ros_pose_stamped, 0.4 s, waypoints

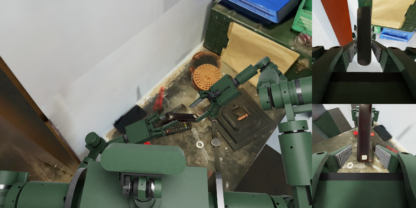R 444 -176 184, -25 64 -72, 93 38 2, 63. L 409 -80 191, 33 -89 32, 94 34 -1, 39. Camera -123 -34 1145, 53 3 -85, 5 -100 0
right_pose: {position: {x: 0.4442, y: -0.1765, z: 0.1836}, orientation: {x: -0.516, y: -0.771, z: -0.214, w: 0.305}}
right_gripper: {position: 0.0626}
left_pose: {position: {x: 0.4090, y: -0.0801, z: 0.1910}, orientation: {x: 0.332, y: 0.481, z: -0.467, w: 0.664}}
left_gripper: {position: 0.0386}

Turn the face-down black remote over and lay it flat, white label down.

right_pose: {position: {x: 0.4464, y: -0.1830, z: 0.1968}, orientation: {x: -0.517, y: -0.773, z: -0.213, w: 0.301}}
right_gripper: {position: 0.0682}
left_pose: {position: {x: 0.4090, y: -0.0802, z: 0.1910}, orientation: {x: 0.332, y: 0.481, z: -0.467, w: 0.663}}
left_gripper: {position: 0.0329}
